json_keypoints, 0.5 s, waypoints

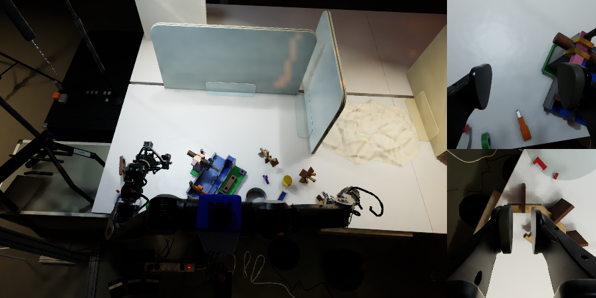R 143 -463 74, -14 23 -96, 87 49 -1, 19. L 319 270 237, 67 -19 -72, -10 -98 18, 70. Camera -200 -13 1278, 48 1 -88, 4 -100 1
{"right": {"points": [159.5, -491.2, 189.5, 126.0, -472.9, 74.1, 159.6, -453.9, 73.8]}, "left": {"points": [238.4, 292.8, 323.2, 314.6, 225.5, 245.3, 323.3, 313.6, 229.4]}}

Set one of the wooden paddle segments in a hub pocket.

{"right": {"points": [161.2, -489.0, 187.5, 128.6, -468.7, 72.1, 162.5, -450.3, 72.2]}, "left": {"points": [238.3, 292.6, 323.2, 314.6, 225.3, 245.3, 323.2, 313.4, 229.5]}}
